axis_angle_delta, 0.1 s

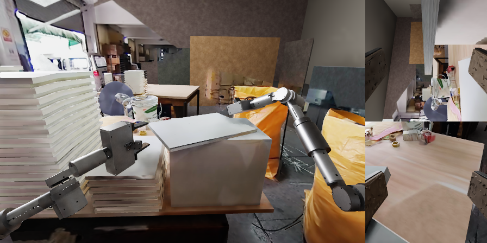R 941 -234 325, 78 44 -45, 49 -87 0, 78. L 669 147 314, 87 -50 0, 0 0 -100, 78. Base. Camera 69 2 570, 95 0 -32, 0 -100 0

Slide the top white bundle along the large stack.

right position: 0.1 0.2 0.5; rotation: -0.40 0.28 0.87 0.9; gripper: 7.8
left position: 0.0 0.1 0.3; rotation: -0.01 0.79 0.62 0.1
base: 0.0 0.0 0.0
